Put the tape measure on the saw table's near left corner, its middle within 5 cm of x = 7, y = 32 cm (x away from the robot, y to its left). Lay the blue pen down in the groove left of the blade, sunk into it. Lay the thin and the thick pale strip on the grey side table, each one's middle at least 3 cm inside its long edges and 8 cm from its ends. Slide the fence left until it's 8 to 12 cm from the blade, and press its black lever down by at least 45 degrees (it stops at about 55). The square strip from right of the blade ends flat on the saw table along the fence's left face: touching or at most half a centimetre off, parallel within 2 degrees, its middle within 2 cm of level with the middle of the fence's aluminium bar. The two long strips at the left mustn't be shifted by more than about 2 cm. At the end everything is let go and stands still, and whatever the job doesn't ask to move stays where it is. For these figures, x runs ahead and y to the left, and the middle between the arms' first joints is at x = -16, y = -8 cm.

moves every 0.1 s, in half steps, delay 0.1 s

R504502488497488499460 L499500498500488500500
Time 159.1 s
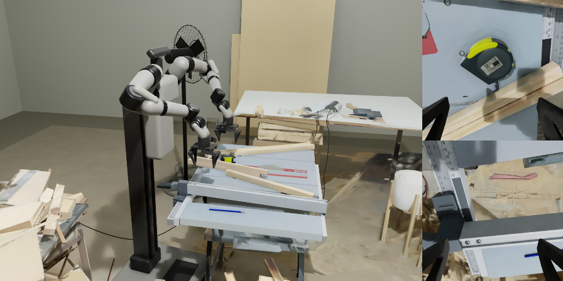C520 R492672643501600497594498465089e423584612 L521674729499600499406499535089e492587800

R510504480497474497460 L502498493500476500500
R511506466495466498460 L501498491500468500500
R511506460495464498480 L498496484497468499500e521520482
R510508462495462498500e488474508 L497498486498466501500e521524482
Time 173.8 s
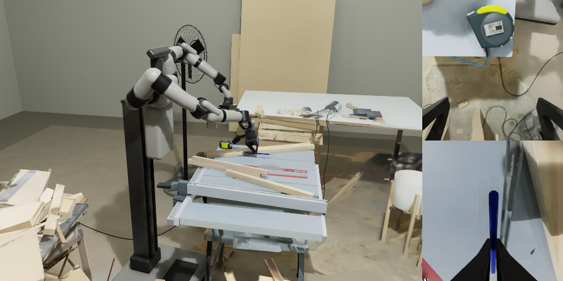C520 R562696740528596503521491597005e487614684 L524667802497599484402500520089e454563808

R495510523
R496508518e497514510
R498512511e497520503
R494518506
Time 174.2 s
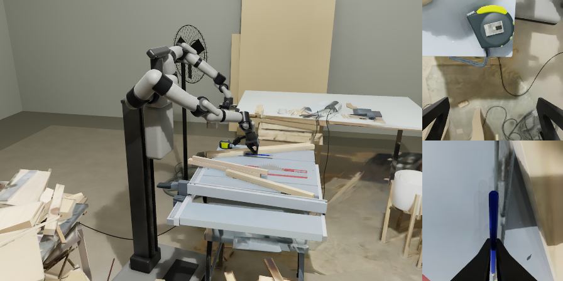C520 R563698742528596504520491598005e487614689 L524667802497599484402500520089e454563808

R494514506
R496512508
R497510510e495522504
R495510510e493530498
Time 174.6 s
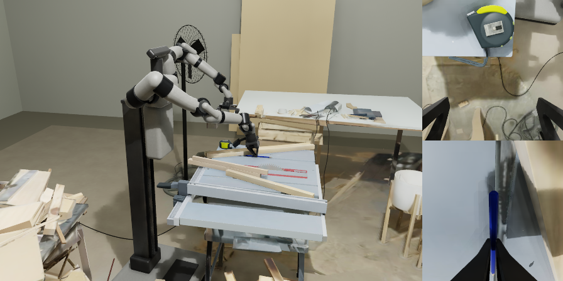C520 R563700743528596503520491598005e486616691 L524667802497599484402500520089e454563808

R495508504
R495508498
R495506498
R497504499
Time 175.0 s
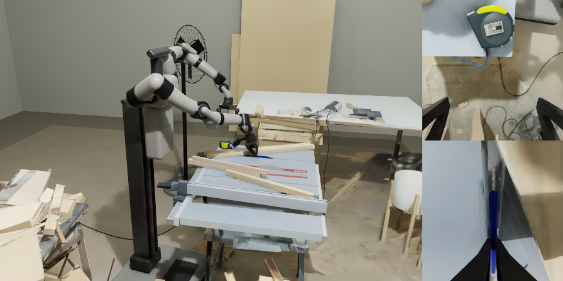C520 R563701745528596505520490597005e486619691 L524667802497599484402500520089e454563808

R495504498
R497502499
hold
hold
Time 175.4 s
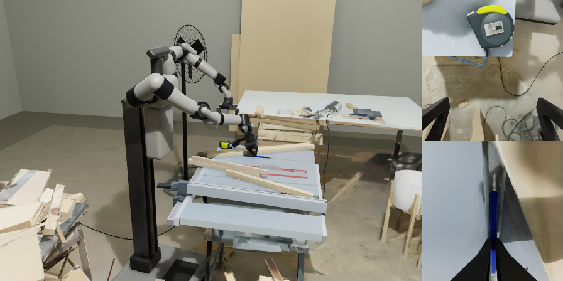C520 R562701745527596504520490598005e486619691 L524667802497599484402500520089e454563808

hold
hold
R498500501500502500514
R498500501500502500514
R500500500500500500512
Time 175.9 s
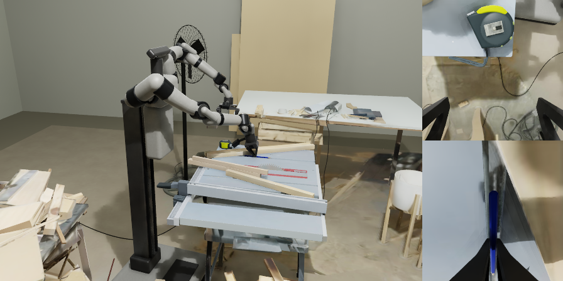C520 R562701745527596504520490597011e486619691 L524667802497599484402500520089e454563808

R502502495
hold
hold
hold
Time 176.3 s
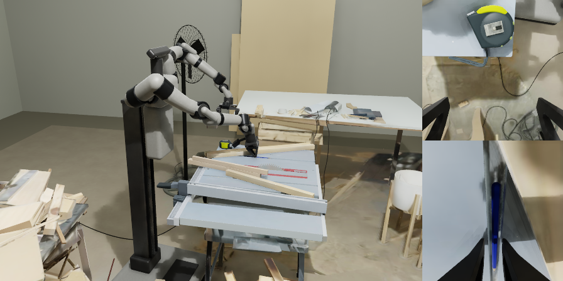C520 R562701744527596503521491597017e486619690 L524667802497599484402500520089e454563808

R499476503
R499456503
R502438489499502498518
R501436478497504499518
R480462456494506502511
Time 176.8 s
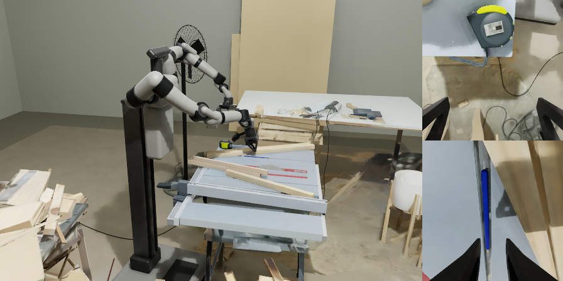C520 R561691746527596506520489597029e485620684 L524667802497599484402500520089e454563808

R469480443494508502500
R458494434495508504500e472544416
R457500433495510504500
R453502438497510503500
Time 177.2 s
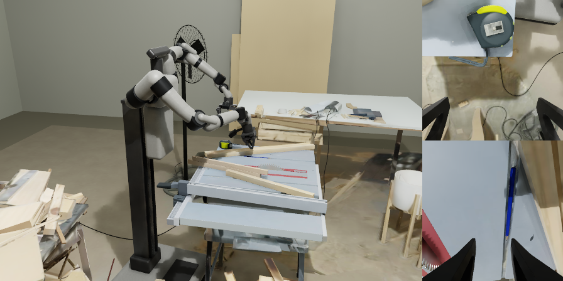C520 R556685736527596502524491597035e482626670 L524667802497599484402500520089e454563808

R451500441497508503500
R455498440495508504500e479492429
R454498438495510504500e482478430
R458492436494510502500
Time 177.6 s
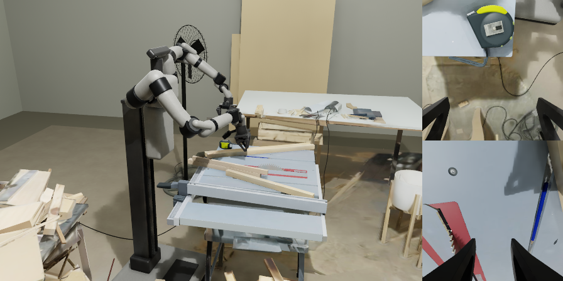C520 R546685726525597499530493595035e476629656 L524667802497599484402500520089e454563808

R461488438496510501500
R455494440495508504500
R453496440495508504500e479458440
R456492441497508503500e480444439
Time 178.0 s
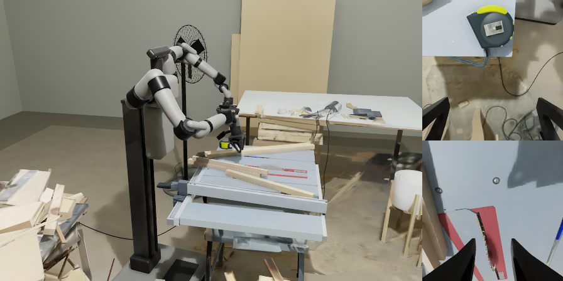C520 R538683715523597496536496593035e471626644 L524667802497599484402500520089e454563808

R464486441496508501500
R481488460498506501500
R476496468499504503500
R472496470499506503500e488458472
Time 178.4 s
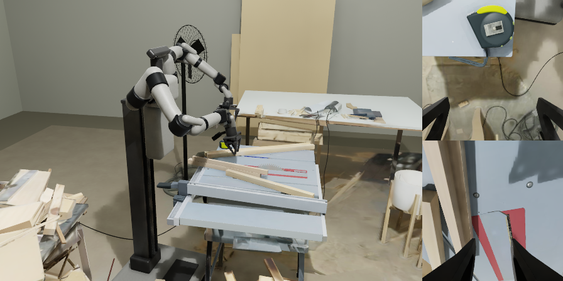C520 R531681706522597493540498592035e467619635 L524667802497599484402500520089e454563808

R472496468498506501500e490450472
R489492474
R492490484500502500500
R486496490
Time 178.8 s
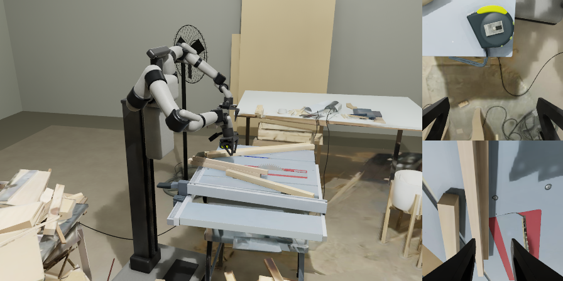C520 R527680700521597491542499591035e465612631 L524667802497599484402500520089e454563808

R487496488500502500500e497472491
R489498487e499468492
R492494490500502500500
R495494491
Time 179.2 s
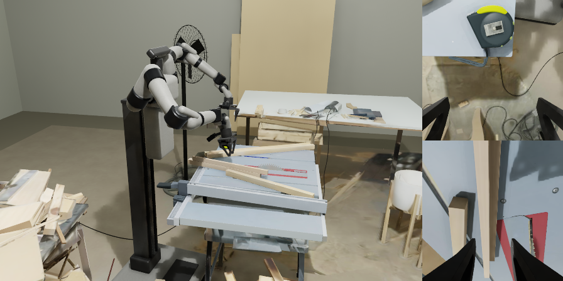C520 R525680698521597490543500590035e464609629 L524667802497599484402500520089e454563808

R490498495
R491498493501502502500
R492498494e501478497
R495498498e503480501
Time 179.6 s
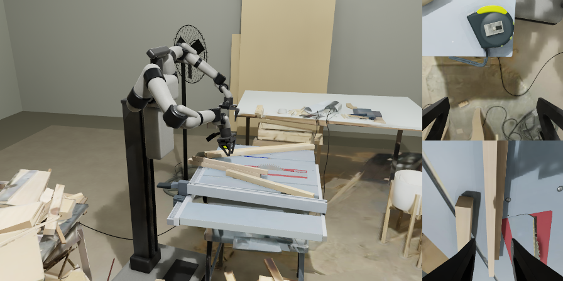C520 R524679696520598490544500590035e463607628 L524667802497599484402500520089e454563808

hold
hold
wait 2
R503522501
R502542499
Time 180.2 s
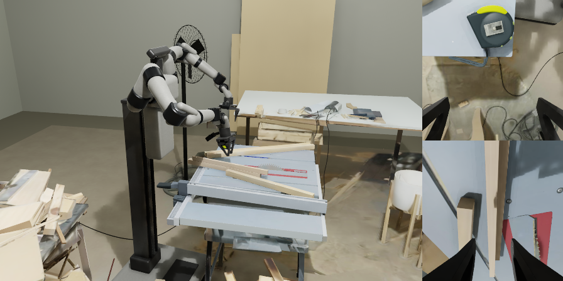C520 R523679696520598490544500590035e463605628 L524667802497599484402500520089e454563808

R499536498
R494532506
R500528506
R498532505
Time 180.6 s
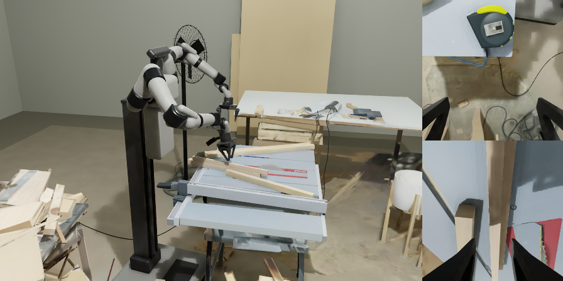C520 R524686695520598490545500589035e463608628 L524667802497599484402500520089e454563808

R496528506
R498522507
R499514504
R498512505
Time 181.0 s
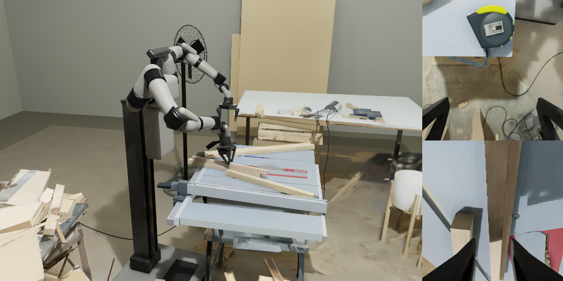C520 R524690695519598490545500589035e463610629 L524667802497599484402500520089e454563808

R499512504
R498514505
R496516506
R498514505
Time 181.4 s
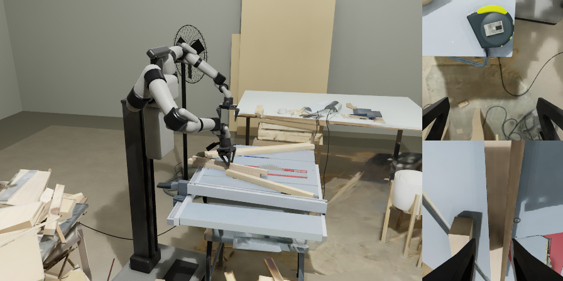C520 R524692695519598490545500589035e463611630 L524667802497599484402500520089e454563808

R499510504
R498506505499500498464
R498504505499500498464
R498504505500498500478
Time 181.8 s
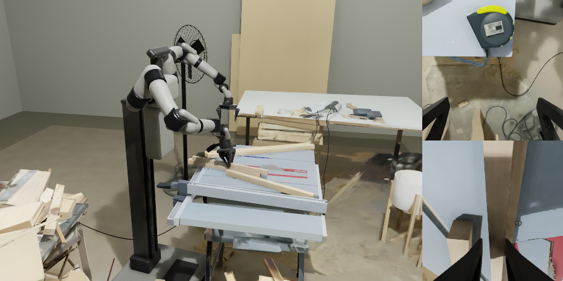C520 R524694694520597489546500589017e464612630 L524667802497599484402500520089e454563808

R496502506500498500488
R496502506500498500488
R498502505500498500488
R497502503
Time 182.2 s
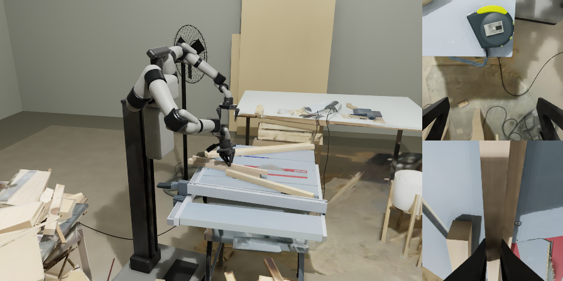C520 R524694695520597489546500589012e464612630 L524667802497599484402500520089e454563808

R497502503
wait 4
R497478499
R497454499
R500436487
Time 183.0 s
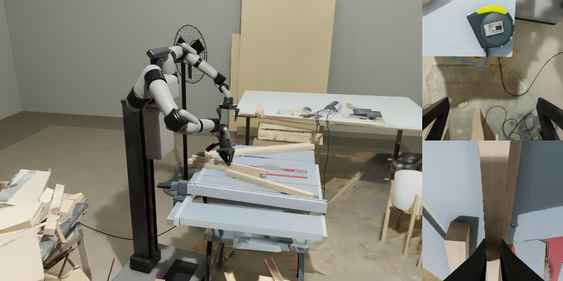C520 R523692696520598490544500590012e463612630 L524667802497599484402500520089e454563808

R511430466
R515448440497500497490
R512466426
R508482416499500498490
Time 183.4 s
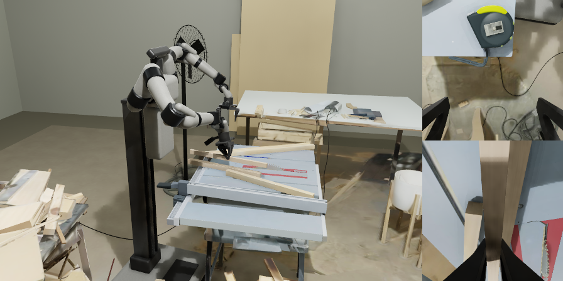C520 R522683690520598490542501591012e460605626 L524667802497599484402500520089e454563808

R513482417501500497490
R514480421501498497490
R514482419
R513482417501500497490
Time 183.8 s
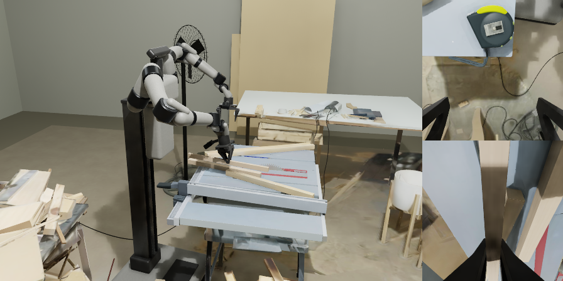C520 R521682676519598491539501592012e453599620 L524667802497599484402500520089e454563808

R513482417501498497490
R513480417
R513480417499500496490
R513482417499498496490
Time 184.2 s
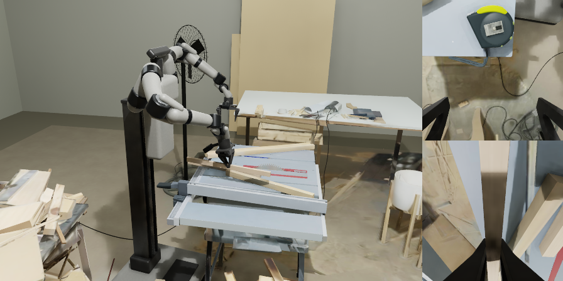C520 R521681661519598492536500593012e447594617 L524667802497599484402500520089e454563808

R517480416
R517480416500500494490
R515480416500498494490
R512482415
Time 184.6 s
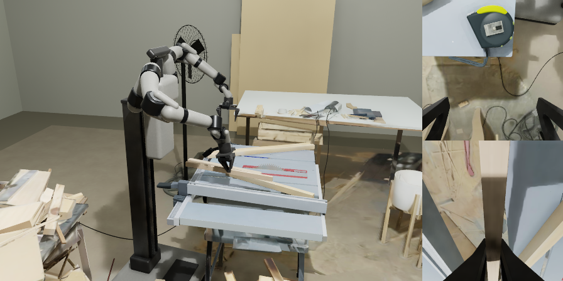C520 R521681647519598493533500594012e443591615 L524667802497599484402500520089e454563808

R515482416499498496490
R515482418
R514482419499498496490
R510484420499498496490
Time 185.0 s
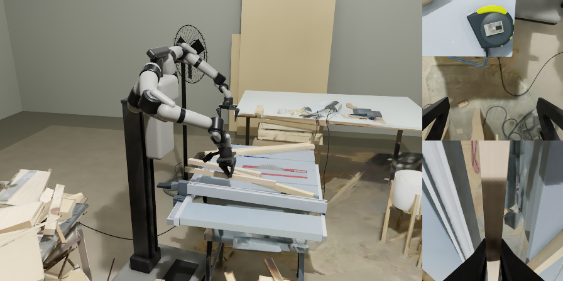C520 R522680633520598494531500595012e441589614 L524667802497599484402500520089e454563808

R510488420501498496490
R510490420501498496490
R509490418
R509494423499496498490
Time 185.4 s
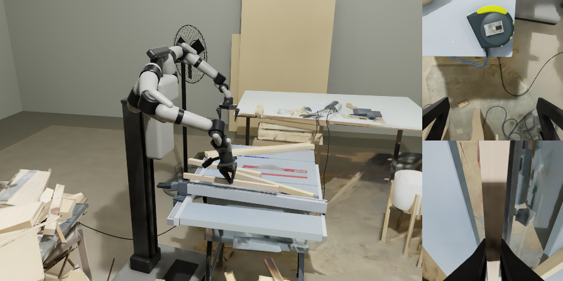C520 R522680616521598494528500596012e440590614 L524667802497599484402500520089e454563808

R509498425501494497490
R511508430501496496490
R511516437501498496490
R509520437501498497490
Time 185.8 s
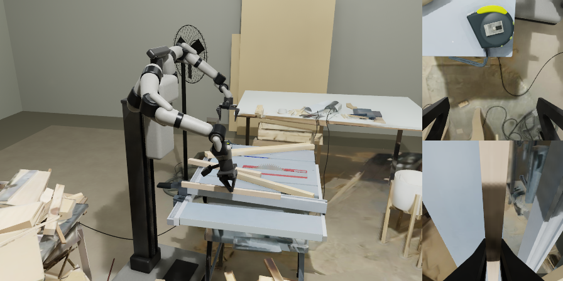C520 R522682600521598494524501597012e442593614 L524667802497599484402500520089e454563808

R509520437
R513524440503496497490
R512528449503496497490
R513518472
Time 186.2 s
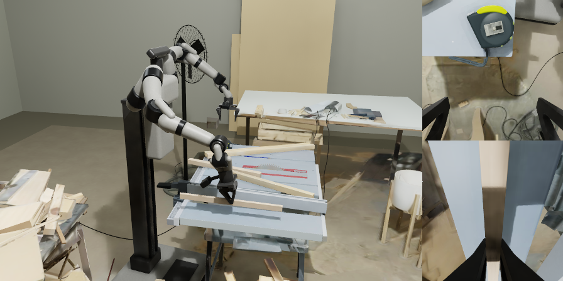C520 R521687589521598494522501597012e447598615 L524667802497599484402500520089e454563808

R516518492
R520520497502500493490
R517520494500500494490
R511518494
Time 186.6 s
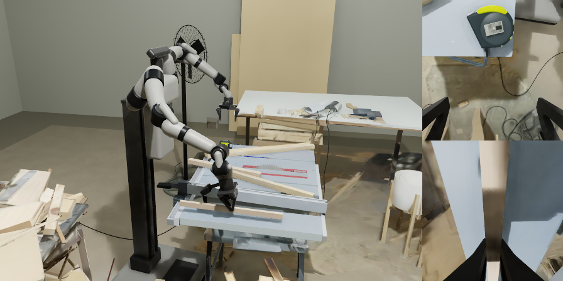C520 R521695585520598495521501598012e451604617 L524667802497599484402500520089e454563808

R513508495
R516502497502502493490
R514500497e516494509
R511500496e517492511
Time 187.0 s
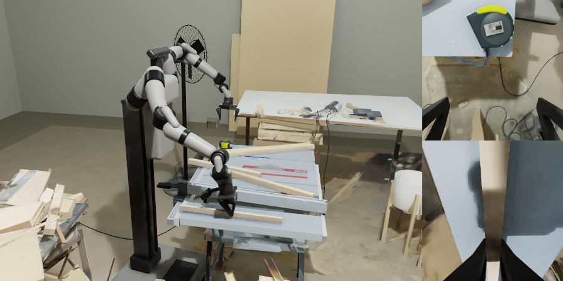C520 R521699584521598495521501598012e453606618 L524667802497599484402500520089e454563808

R512498498
R513500502
R513504502
R511506502
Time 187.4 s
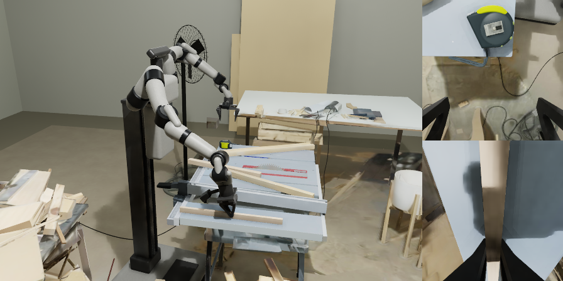C520 R521699583521598495522500598012e455606620 L524667802497599484402500520089e454563808

R510506505
R508504506
R506504506
R508504506
R506504504
R506504506
R508504506
R506504506
R506504506501500497520
R506504506501500497520
